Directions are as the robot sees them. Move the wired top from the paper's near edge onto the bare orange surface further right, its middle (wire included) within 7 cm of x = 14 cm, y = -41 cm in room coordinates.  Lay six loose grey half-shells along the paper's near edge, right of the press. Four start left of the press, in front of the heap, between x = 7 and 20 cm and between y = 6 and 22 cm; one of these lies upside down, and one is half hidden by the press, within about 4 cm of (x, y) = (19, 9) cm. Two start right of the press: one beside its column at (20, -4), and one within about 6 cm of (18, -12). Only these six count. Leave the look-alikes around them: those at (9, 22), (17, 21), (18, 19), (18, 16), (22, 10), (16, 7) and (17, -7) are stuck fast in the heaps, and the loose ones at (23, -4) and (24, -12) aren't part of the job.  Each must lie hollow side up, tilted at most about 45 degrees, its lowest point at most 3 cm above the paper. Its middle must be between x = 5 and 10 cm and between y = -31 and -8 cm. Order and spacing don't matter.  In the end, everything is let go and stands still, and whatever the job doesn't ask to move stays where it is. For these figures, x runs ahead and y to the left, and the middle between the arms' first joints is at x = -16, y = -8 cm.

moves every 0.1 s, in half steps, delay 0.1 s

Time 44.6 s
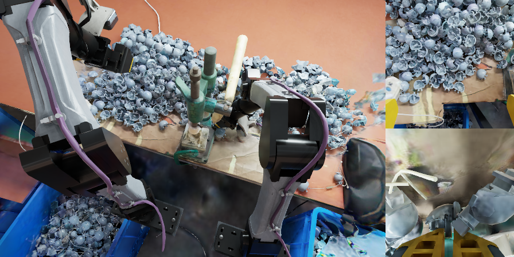C562 R520670348443582509465486407003 L448600352515588545595500468093

hold
R503498501500500500507
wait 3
R501490504
R504482505
R506470506
R508460504
R511452501
R514444498
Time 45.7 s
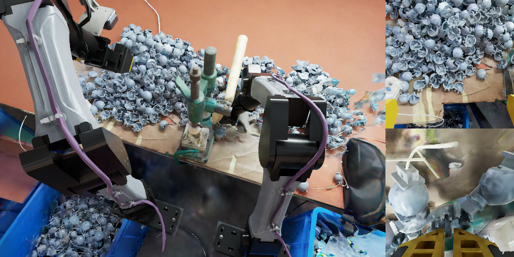C562 R520666350443582509465486407003 L448600352515588545595500468093

R535452472497502499500
R553460448497506499500
R546468448
R547468437501506497500
R546472433503504497500
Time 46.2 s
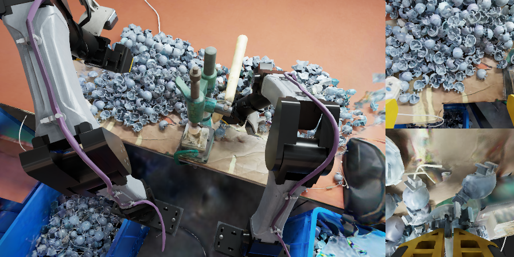C562 R527663345444582509461483410003 L448600352515588545595500468093

R555480420503506497500
R563480421505508494500
R563480421505508494500
R560482423505506494500
R560484418504506492500
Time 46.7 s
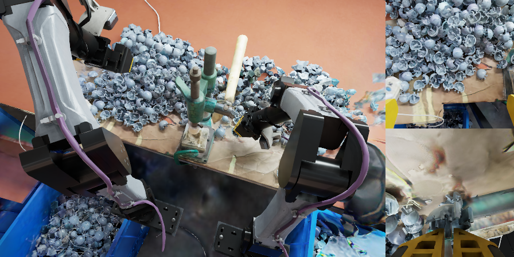C562 R539662332444582513454482413003 L448600352515588545595500468093

R559486414501506491500
R558486412500506492500
R558486411499506490500
R557488409499506490500
R554490405497506490500
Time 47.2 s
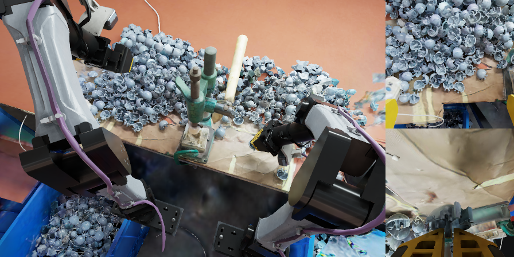C562 R552661319447583518445483418004 L448600352515588545595500468093

R551490409497506490500
R542492413496504493500
R532492421496502493500
R524492430496498493500
R512492444496496495500
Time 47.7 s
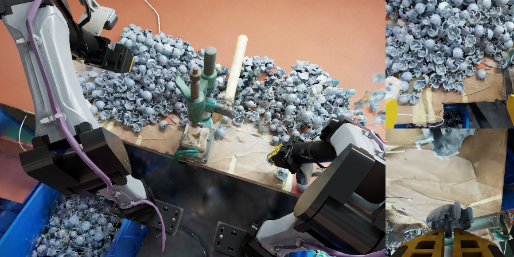C562 R563660308451584522438484423004 L448600352515588545595500468093

R502502453496496495500
R496510459496496495500
R494514462496498495500
R499510471498498494500
R502510479500498492500
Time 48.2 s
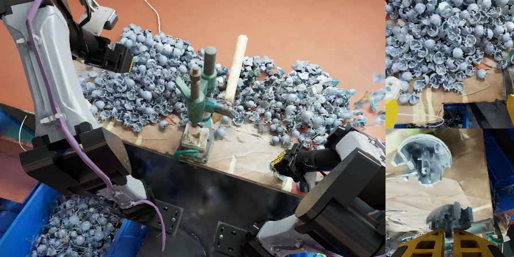C562 R563662303450584520438482424004 L448600352515588545595500468093

R502512485501496491500
R500516487501496491500
R498518488501496491500
R498514488501498491500
R498510488500498494500
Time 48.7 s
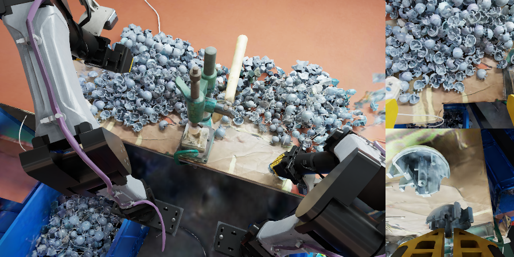C562 R563665303451584521438483423004 L448600352515588545595500468093

R501506489500498494500
R501504489500498494500
R500504487498498494500
R498502488498498494500
R498502488498498494500
R498502488498498494500
R498502488498498494500
R498502488498496494500
R499502490500498494500
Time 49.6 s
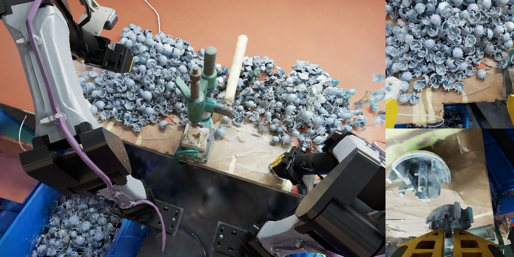C562 R563666302451585520438483423004 L448600352515588545595500468093

R500500492
R502498493
R503496497
R501494497
R501494497
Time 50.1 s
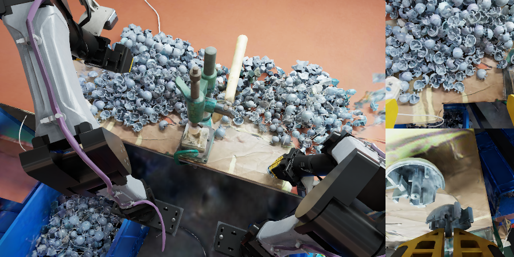C562 R562666302451585520438483423004 L448600352515588545595500468093

R501494497
R501494497
R501494497
R501496497
hold
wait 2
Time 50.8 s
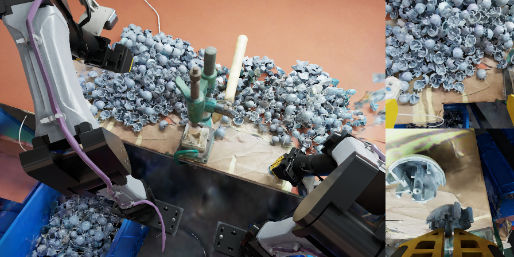C562 R563665301453586521438485423004 L448600352515588545595500468093

R499510498 L507514496502498499460
R499518498 L515530493504494499460
R500522500 L525552486506490498473
R503524501 L532554488515486500493
R503524503 L531550492519484500500
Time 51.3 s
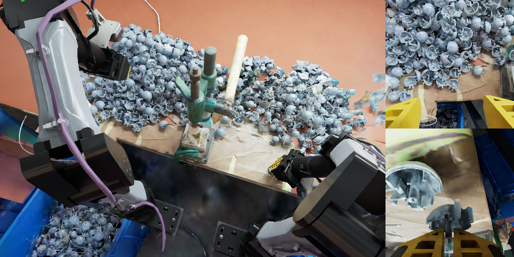C562 R562667301454586521438486423004 L452610348517589542595496470048

R501520502499498503514 L527550500523480501500
R500516500497498503510 L523552507523478501500
R499514498497498503505 L523558507523478501500
R501502497 L521556508526476502500
R503490497 L520554510530474501500
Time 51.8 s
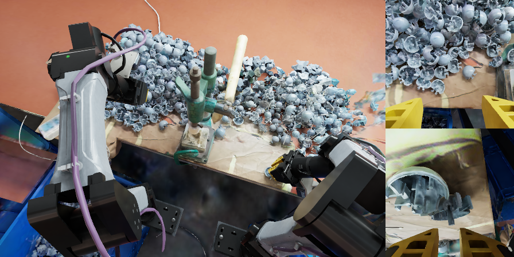C562 R563668302454586522438487422014 L460626343515587548597496477048

R505478494495500504500 L518552511532474501500
R512462492496498501500 L517550514534472500500
R518448490496496499500 L516552516536470501500
R521440487497494497500 L516550516538470501500
R521444479497488490500 L514548519540468500500
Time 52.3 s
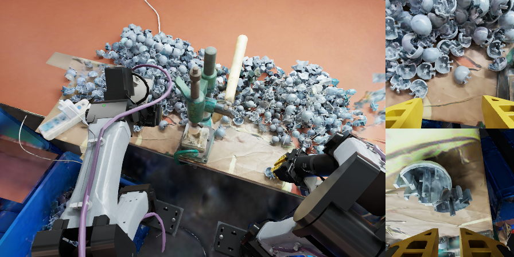C562 R566662301456587521440489421014 L468646338509581558599498488048

R521452473496482487500 L512544519541466498500
R523458468495478485500 L513542521543466497500
R528460468496474480500 L511542522545466496500
R533460466495470478500 L510540524545464496500
R528462470495472478500 L505524528544466494500
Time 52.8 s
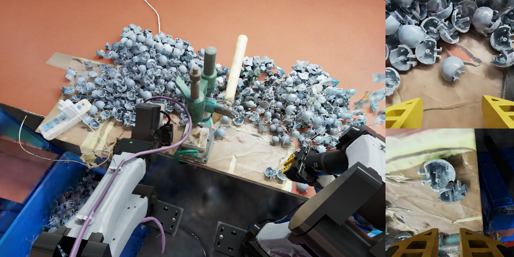C562 R570657298463592517449495414014 L473663335502574567600499497048

R534460468497470476500 L498506540540470494500
R539456463497466471500 L491494553536474495500
R546452460496462468500 L490490554528480495500
R548448460497460465500 L492490549526486496500
R548450460497458463500 L493480538524490497500
